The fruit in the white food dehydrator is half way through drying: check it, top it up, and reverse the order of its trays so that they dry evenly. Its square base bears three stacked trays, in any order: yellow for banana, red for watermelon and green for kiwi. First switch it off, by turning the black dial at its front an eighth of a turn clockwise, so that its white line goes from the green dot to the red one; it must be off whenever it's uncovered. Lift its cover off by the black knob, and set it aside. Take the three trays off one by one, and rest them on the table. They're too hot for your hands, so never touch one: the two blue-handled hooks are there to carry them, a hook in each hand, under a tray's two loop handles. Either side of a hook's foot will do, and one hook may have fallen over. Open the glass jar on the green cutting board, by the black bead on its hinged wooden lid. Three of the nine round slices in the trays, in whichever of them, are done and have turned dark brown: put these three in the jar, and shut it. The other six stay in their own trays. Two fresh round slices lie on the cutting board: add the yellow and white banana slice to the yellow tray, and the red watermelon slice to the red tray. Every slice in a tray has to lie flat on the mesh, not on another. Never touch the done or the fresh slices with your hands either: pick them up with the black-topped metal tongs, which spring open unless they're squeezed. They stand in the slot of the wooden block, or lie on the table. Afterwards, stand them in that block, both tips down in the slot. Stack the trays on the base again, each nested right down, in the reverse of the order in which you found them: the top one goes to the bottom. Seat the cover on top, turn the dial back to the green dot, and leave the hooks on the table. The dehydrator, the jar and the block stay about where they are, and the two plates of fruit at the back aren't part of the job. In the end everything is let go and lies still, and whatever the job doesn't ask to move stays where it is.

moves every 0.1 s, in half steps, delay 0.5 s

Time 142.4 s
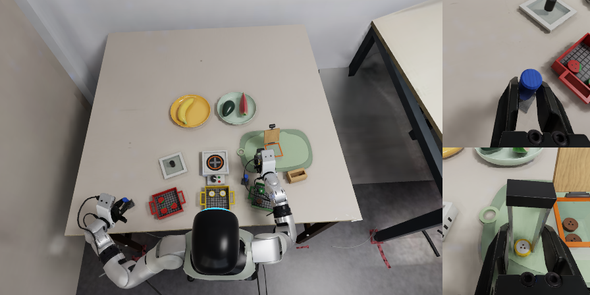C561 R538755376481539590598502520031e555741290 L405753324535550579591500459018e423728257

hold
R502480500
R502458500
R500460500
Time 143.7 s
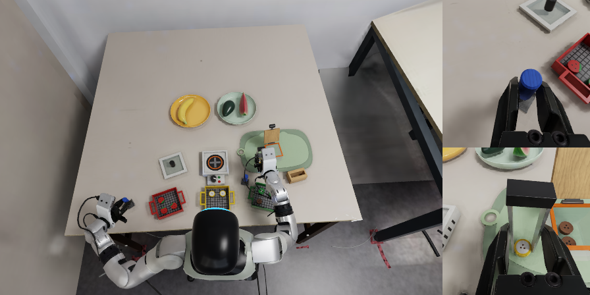C561 R538751375481540590598501520031e556740291 L405753324535550579591500459018e423728257

hold
R477496482500490500490
R451492463500478500490
R417488440500464500490
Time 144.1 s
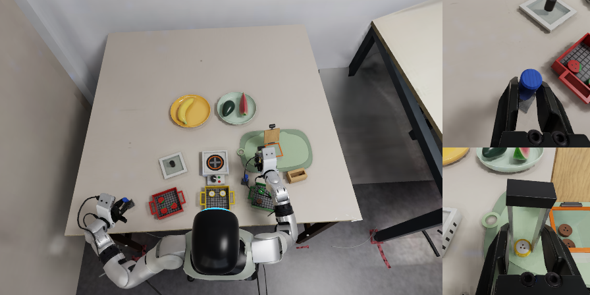C561 R538750375481539590598501520031e556739291 L405753324535550579591500459018e423728257

R398490427498454500490
R390488420498450500490
R390486418498450500490
R390490416498450500490
R391492414496450500490
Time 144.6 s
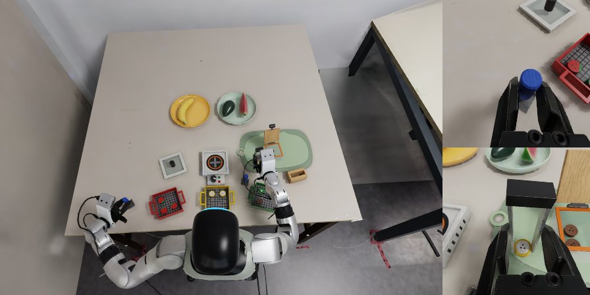C561 R534749372475538589596501527031e557740290 L405753324535550579591500459018e423728257

R401498411496452500490
R409502410496454500490
R425510403496456500490
R438520394496458498490
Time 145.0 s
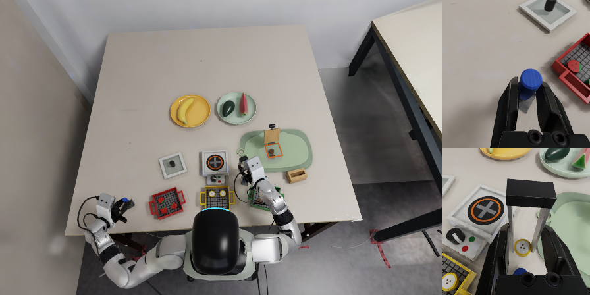C561 R516745360451537579585500553031e558740287 L405753324535550579591500459018e423728257

R455524403496464500490
R462520417498470502490
R476534448500482502490
R486546469500488502490
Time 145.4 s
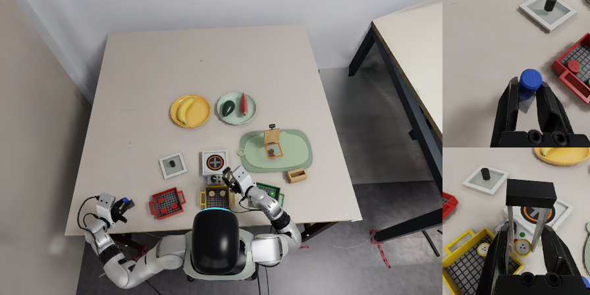C561 R499743346431537562567500574031e558740287 L405753324535550579591500459018e423728257

R493548486
R496542494
R496526494
R496516494
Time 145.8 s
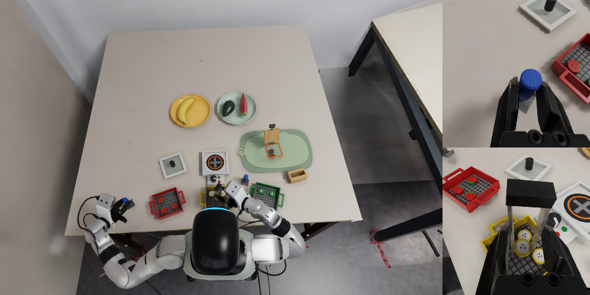C561 R492746330420539547551502586031e560739282 L405753324535550579591500459018e423728257

R495510492
R497508492
R495508492
R497508492
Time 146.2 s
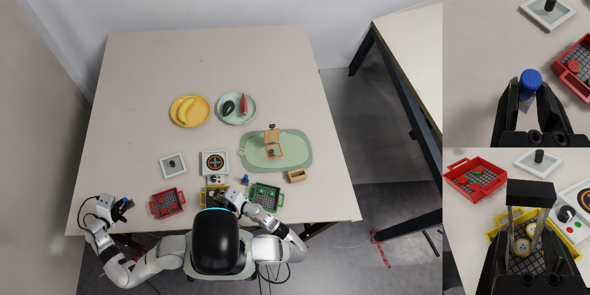C561 R491753329419538544548501588031e561740278 L405753324535550579591500459018e423728257

R498506494
R498502496
hold
hold
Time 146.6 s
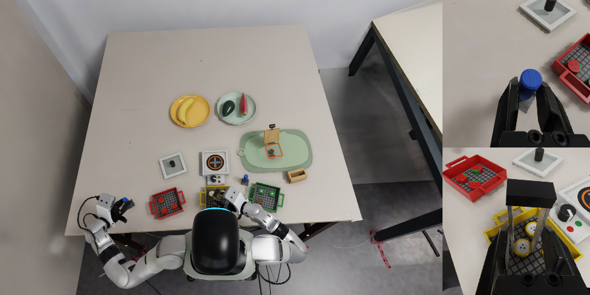C561 R491753329419538544548501588031e561740277 L405753324535550579591500459018e423728257

hold
hold
R500500500500500500514
hold
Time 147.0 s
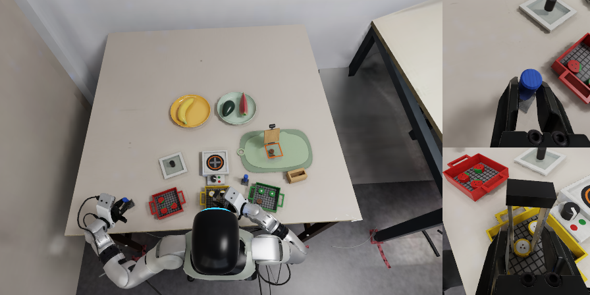C561 R490754328418538544548502588031e561740277 L405753324535550579591500459018e423728257

hold
R500500500500500500490
R500500500500500500490
R500500500500500500493
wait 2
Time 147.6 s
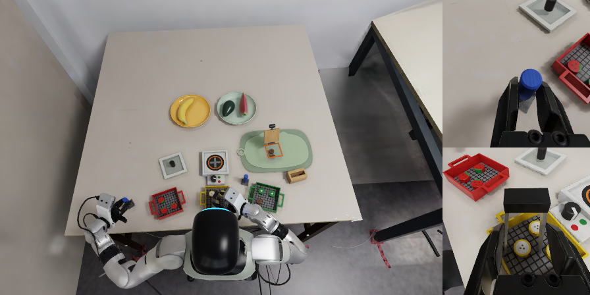C561 R490754328418538543548502588043e561740277 L405753324535550579591500459018e423728257

hold
R500500500500500500506
hold
R502478500
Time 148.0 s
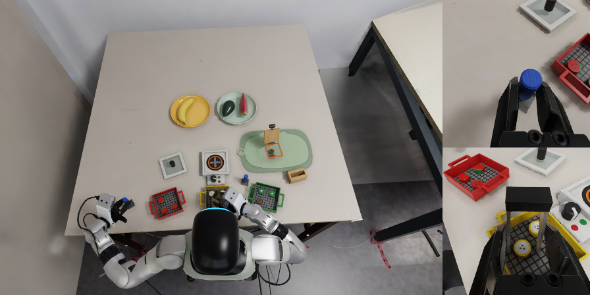C561 R490754328418538543548502588037e561740277 L405753324535550579591500459018e423728257

R502454500
R518444501500508500500
R536452501498514500500
R562460504498522500500
R581460506500526500500
R595472509502532500500e541452433
R599482511504534500500e534448421
R609490514506538502500
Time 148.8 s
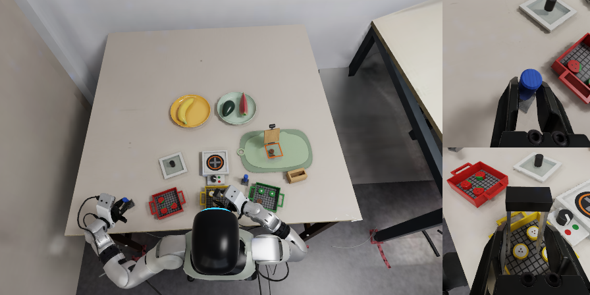C561 R492748328419538545550502587037e562739278 L405753324535550579591500459018e423728257

R620490519508542503500
R626494523510542499500
R620494523510540497500
R590506518508530495500
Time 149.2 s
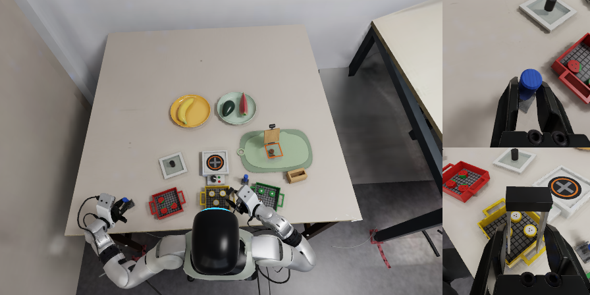C561 R506745328429541557564503577037e566734268 L405753324535550579591500459018e423728257

R563520511506520496500e492492478
R535516508504510498500e497494490
R516510503
R506502502
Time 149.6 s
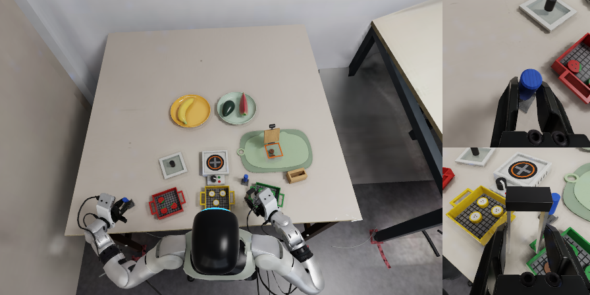C561 R526746329444540572580505560037e567727253 L405753324535550579591500459018e423728257

R504502500
R504502500
hold
hold
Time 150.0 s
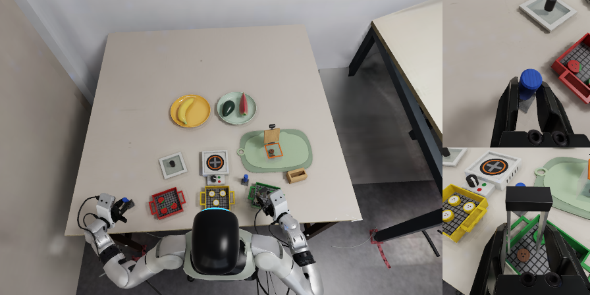C561 R536748330453538579586503550037e565726249 L405753324535550579591500459018e423728257

hold
hold
R504512498
R506522496
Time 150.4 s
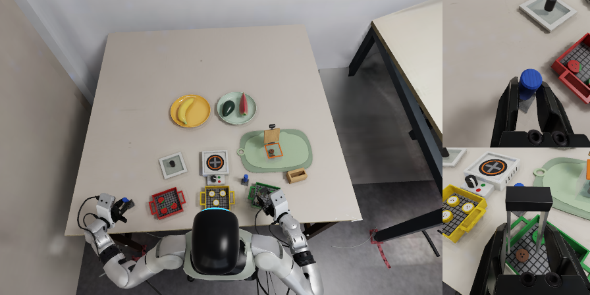C561 R536748331453538580587502550037e565726249 L405753324535550579591500459018e423728257

R504534496
R500538498
R498526498
R498512500
R496502500500500502490
hold
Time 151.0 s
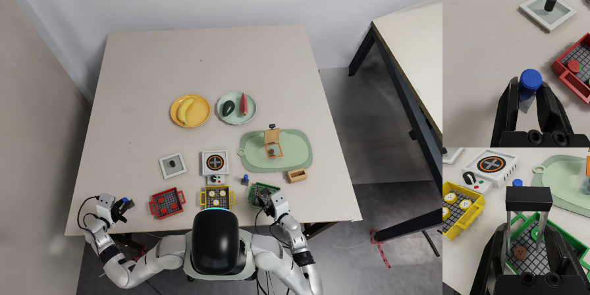C561 R537750330453538580587502550037e565726248 L405753324535550579591500459018e423728257

R496500500500502502481
R498500500500500502484
R496502500498500502487
R498502500498500500487
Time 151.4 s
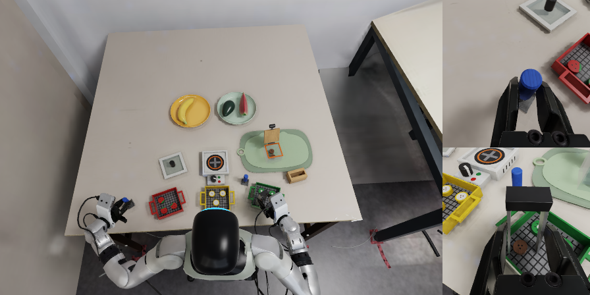C561 R537754330454539580587502550036e563728248 L405753324535550579591500459018e423728257

R500502500500500500487
hold
hold
R500484500
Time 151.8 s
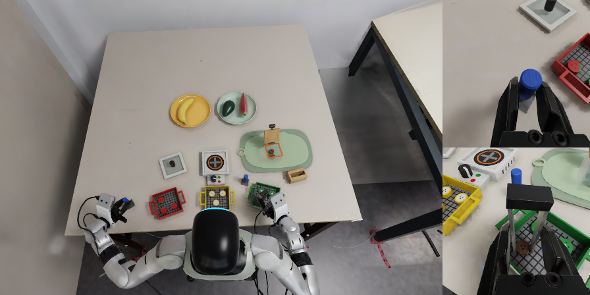C561 R537754330454538580587502549029e563728248 L405753324535550579591500459018e423728257

R500466498
R500450500
R500446502
R500464504
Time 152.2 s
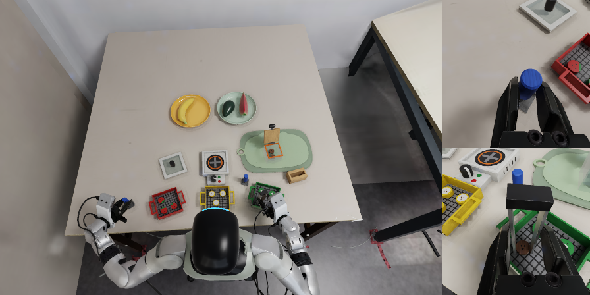C561 R537754330453538580587503550029e563728248 L405753324535550579591500459018e423728257

R502480502e510486503
R502490502e506490502
R502492502
R502492504
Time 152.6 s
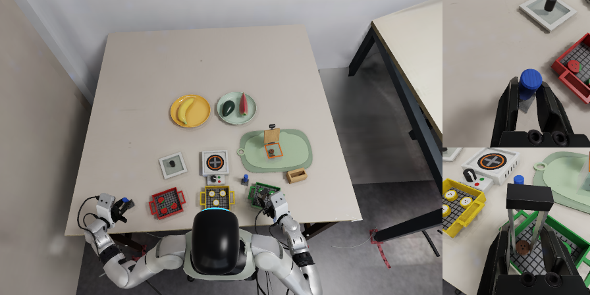C561 R537750330453539579587502550029e565726248 L405753324535550579591500459018e423728257

R502492504
R502494504
hold
hold
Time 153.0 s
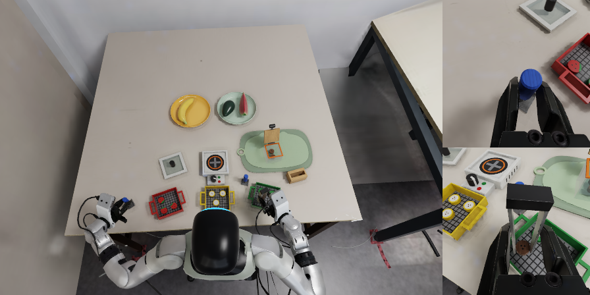C561 R536747330453539579587503550029e566724248 L405753324535550579591500459018e423728257

hold
hold
hold
R508480524498504500490
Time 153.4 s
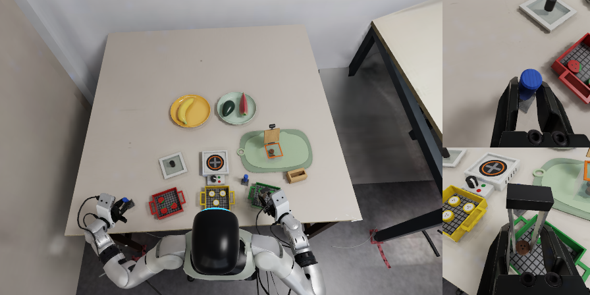C561 R537746330453538580587503550029e566724248 L405753324535550579591500459018e423728257

R517460547500508500490
R525438572498512500490
R534430584496518500490
R539434597496520500490
R544446603494522502490
R548478611492522505490
R552506615490524503490
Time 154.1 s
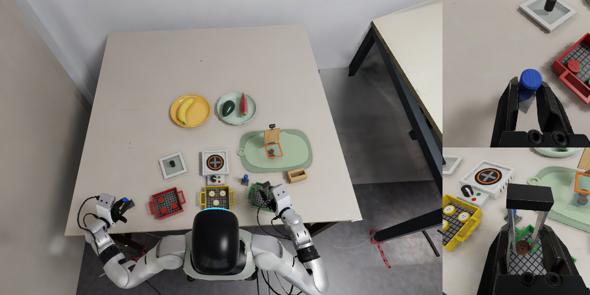C561 R538741336455537581588501548029e570723254 L405753324535550579591500459018e423728257

R553540617492524503490
R554560614492524499490
R547564599494520496490
R542546585498516494490
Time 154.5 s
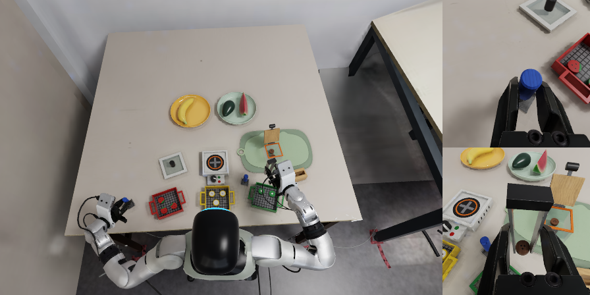C561 R543727354463535586592499540029e575719273 L405753324535550579591500459018e423728257

R528528550500510494490
R516510523500506494490
R505518508
R498532506
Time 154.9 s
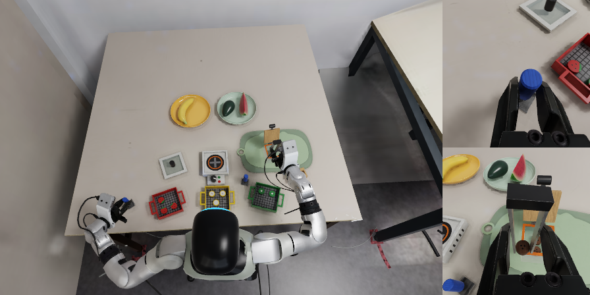C561 R550731374472537589596504528029e572720289 L405753324535550579591500459018e423728257

R498542506
R498538506
R499530508506498498490
R499526508506498498490
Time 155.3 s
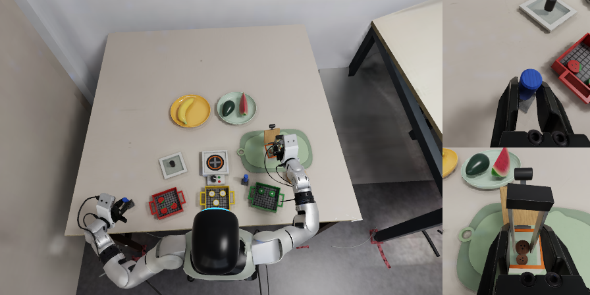C561 R555738381479540589598503522029e568722295 L405753324535550579591500459018e423728257

R499510508
R498502506
R496502502
R496500502
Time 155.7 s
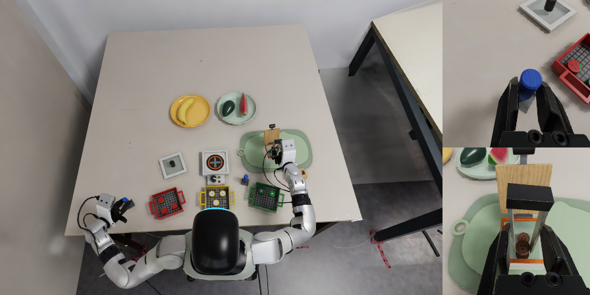C561 R555747381479540589598503521029e567725295 L405753324535550579591500459018e423728257

R496500502
R496502502
hold
hold
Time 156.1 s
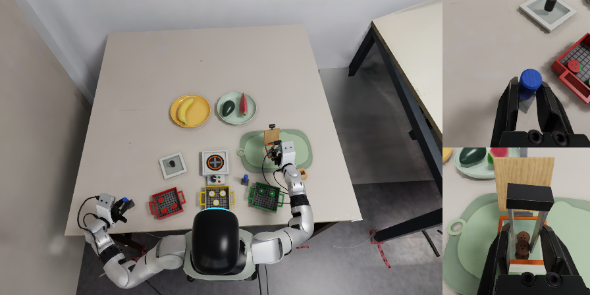C561 R555749382478537590597503522029e565727295 L405753324535550579591500459018e423728257

hold
hold
hold
R498500500500500500509
hold
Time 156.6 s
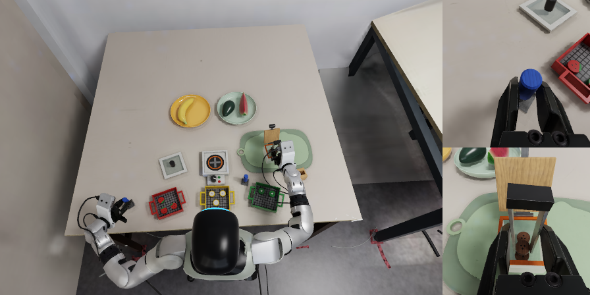C561 R555749382479538590597502522029e565727295 L405753324535550579591500459018e423728257

hold
R502488504
R502488504
R502490502
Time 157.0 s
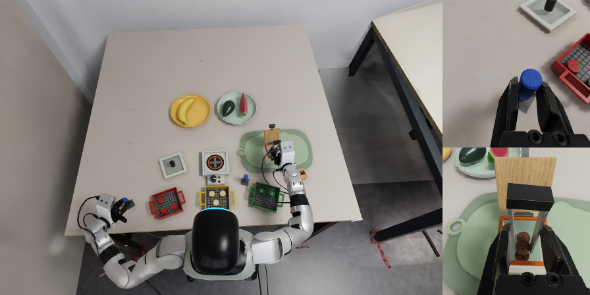C561 R555749382479538590597502522029e565727295 L405753324535550579591500459018e423728257

R504492502
R502492502
R502478500
R502460500
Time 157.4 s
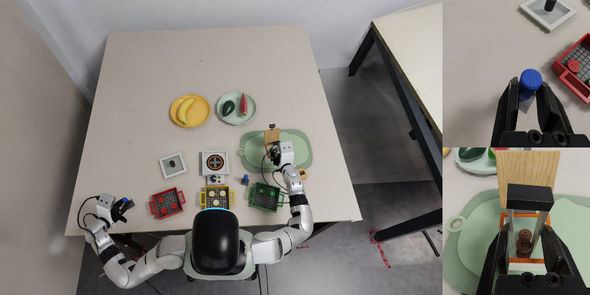C561 R554751382478539589597502523030e565727295 L405753324535550579591500459018e423728257

R500442500
R496434500
R502440494
R505448490
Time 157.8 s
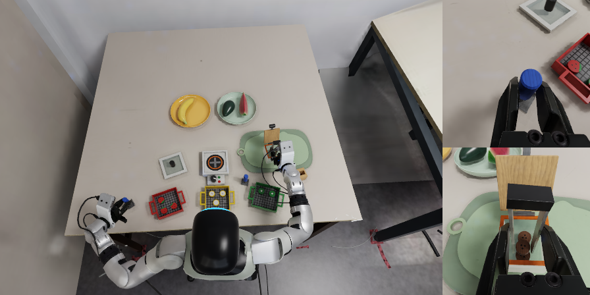C561 R554749382479538590597502522030e565727295 L405753324535550579591500459018e423728257

R522462472498498502500
R535468461
R547486451500494502500
R546498449500494504500
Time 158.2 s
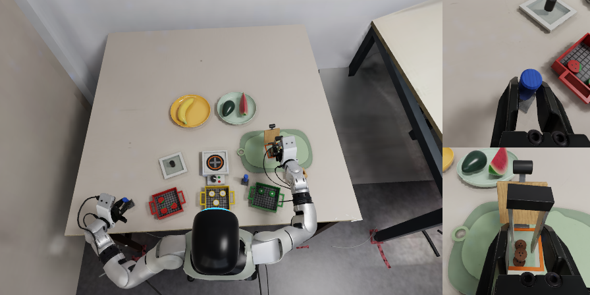C561 R555740382480538590598500522030e568723295 L405753324535550579591500459018e423728257

R556514440502494504500
R565522433504492504500
R567524435504494502500
R568516443506496500500
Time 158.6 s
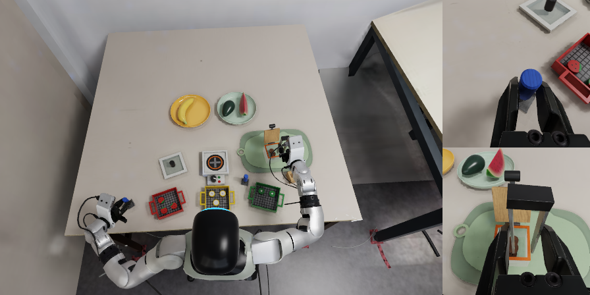C561 R561734377480539590597500522030e571719291 L405753324535550579591500459018e423728257

R549522460506496500500
R536532475
R519522489
R511518491
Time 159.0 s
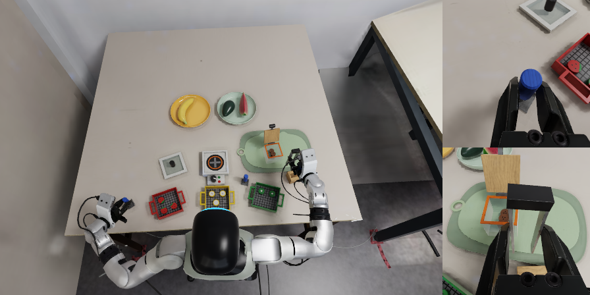C561 R570740365475541588596503526030e575718280 L405753324535550579591500459018e423728257

R506512494
R506510494
R506510494
R504508496
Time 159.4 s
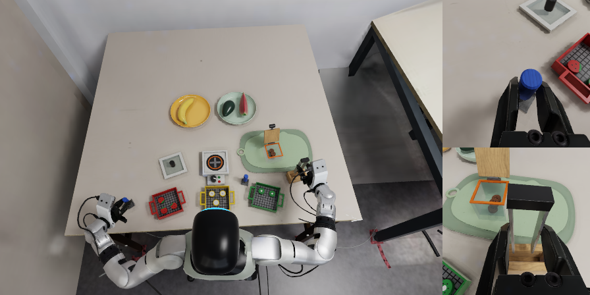C561 R578743359473537589596501529030e575719275 L405753324535550579591500459018e423728257

R504508498
R502506498
R500504498
hold
